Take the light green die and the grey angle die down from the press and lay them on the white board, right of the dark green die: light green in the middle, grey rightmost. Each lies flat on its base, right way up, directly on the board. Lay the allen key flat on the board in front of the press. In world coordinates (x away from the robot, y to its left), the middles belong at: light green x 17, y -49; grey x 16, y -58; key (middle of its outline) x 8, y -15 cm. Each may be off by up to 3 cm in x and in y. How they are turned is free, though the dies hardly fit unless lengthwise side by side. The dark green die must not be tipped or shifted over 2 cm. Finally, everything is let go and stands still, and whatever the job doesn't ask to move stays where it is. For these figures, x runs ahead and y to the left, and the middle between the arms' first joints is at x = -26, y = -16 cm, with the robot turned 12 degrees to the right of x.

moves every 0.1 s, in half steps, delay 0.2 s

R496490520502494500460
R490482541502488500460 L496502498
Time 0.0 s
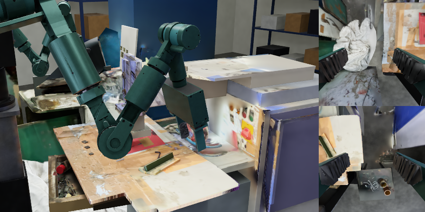C519 R523602469524597511543500410080e476579426 L410600671522597512543502410080e365587648

R485468569504480498463 L496502498
R479458586506476499474
R478450598506472497486
R477446606506470497495
R476446610506468497500e531460566
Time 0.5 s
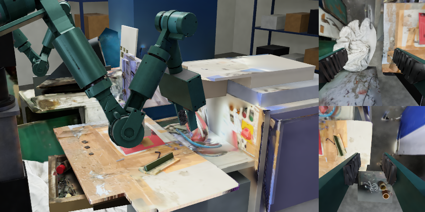C519 R519592487524595520559502419037e481574436 L410600671522597512543502410080e365587648

R476446610508468497500e530458563
R477446608506470497500
R474446610506470497500
R472448612508468497500
R470452612506468497500
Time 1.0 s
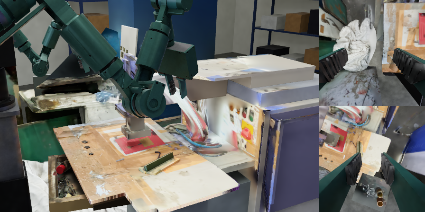C519 R513577516519593532580505440035e487564454 L410600671522597512543502410080e365587648

R468454611506470497500
R468454613506470497500
R466458615506470497500
R464462613506470497500
R462464613506470499500
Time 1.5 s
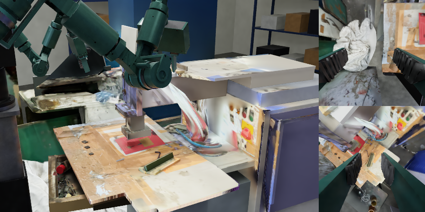C519 R506565545512589543593505465035e486552473 L410600671522597512543502410080e365587648

R462464615506470499500
R462466615506470497500
R462466613506472497500
R462472615506472497500
R460476616506470497500
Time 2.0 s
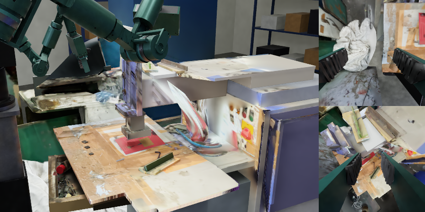C519 R497555575501586551600503492035e482539488 L410600671522597512543502410080e365587648

R466504599504474496500
R473530584504480496500
R484540555500486498500
R489536533500492500500
R492522515
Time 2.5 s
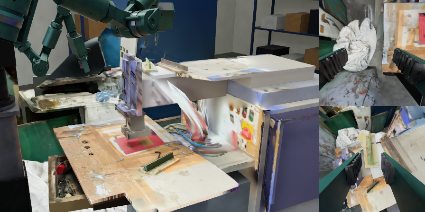C519 R491558600493583555599499513035e475526499 L410600671522597512543502410080e365587648

R496510504
R498506498e506496497
R496506498
R496506498
R496506500
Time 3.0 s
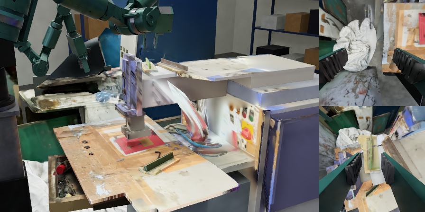C519 R490559601493583555599499514035e474525500 L410600671522597512543502410080e365587648

R498504500
hold
hold
hold
hold
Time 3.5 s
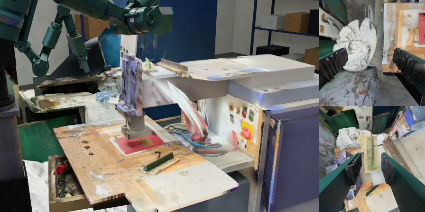C519 R490560601493583555599499514035e474525500 L410600671522597512543502410080e365587648

hold
R496516516502500500500
R493534531506500501500
R490546541506498501500
R489550545506500503500
R490546541
R492542535
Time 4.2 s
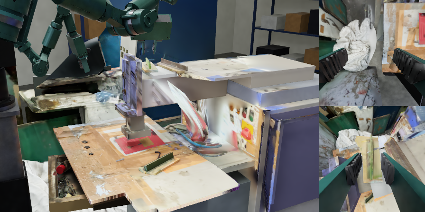C519 R488570610492581558599500514035e471524503 L410600671522597512543502410080e365587648

R495532528
R496524520
R497510512502500498465
R500502504502500498465
R500502500500498500474e504488498
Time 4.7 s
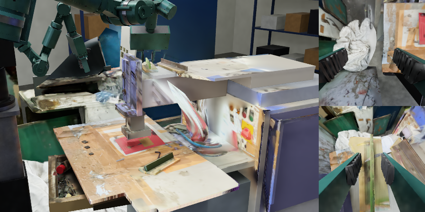C519 R488576615492580559599499514026e468519506 L410600671522597512543502410080e365587648

R500500500500498500486e504482500
R500498500500502500494
R500500500500502500494
R500502500500500500494
hold
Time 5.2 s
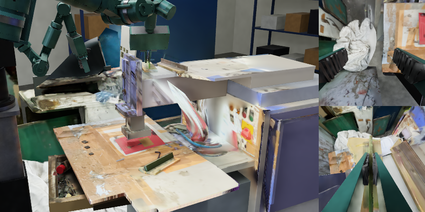C519 R487577615492580559599499514007e468519505 L410600671522597512543502410080e365587648

hold
hold
Re500490502
R504476496e504484500
R509450493
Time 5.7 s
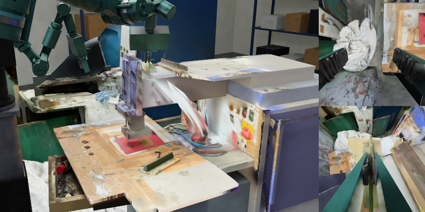C519 R487576615492581559599499514007e470520504 L410600671522597512543502410080e365587648

R524440466500506500494
R536438441500512500494
R550472409498516500494
R558494391500520500494
R558508383500520498494e545590420
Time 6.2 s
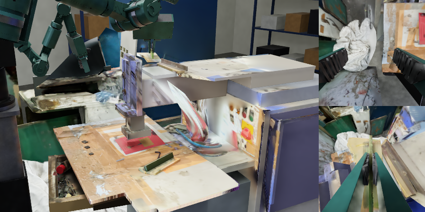C519 R496563600498580559600500503007e479529494 L410600671522597512543502410080e365587648

R554512383498522500494e534578423
R552520387500526500494
R548532386500528500494
R540550390500532500494
R531566393498534500494
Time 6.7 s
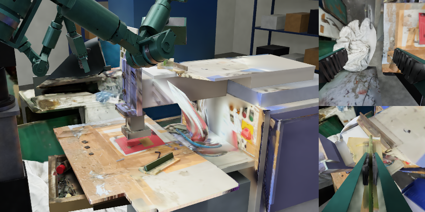C519 R511569570513581558598500478007e487549473 L410600671522597512543502410080e365587648

R525578400498536500494
R518588405498538500494
R511598415498538500494
R506604422500538502494
R501610430500534502494e438572441
